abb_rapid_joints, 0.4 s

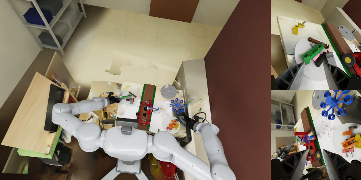R joints -25 33 -8 -116 131 42 14, 257 -366 218, 52 54 -67, -34 -59 -74, 27. L joints 27 -30 19 -94 -103 -2 -7, 443 122 62, 53 -63 -56, -39 -78 50, 34. Camera -155 -47 1355, 48 3 -88, 10 -99 2
T_ROB_R: MoveAbsJ [-24.8,33.5,-8.2,-116.0,130.8,42.4,14.3], vmax, fine, tool0;
T_ROB_R: g_MoveTo 27.4;
T_ROB_L: MoveAbsJ [27.4,-30.3,19.0,-93.8,-102.7,-2.4,-7.2], vmax, fine, tool0;
T_ROB_L: g_MoveTo 34.1;

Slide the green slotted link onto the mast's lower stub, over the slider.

T_ROB_R: g_MoveTo 27.1;
T_ROB_L: MoveAbsJ [28.4,-29.8,18.6,-94.1,-104.2,-4.3,-6.5], vmax, fine, tool0;
T_ROB_L: g_MoveTo 35.0;
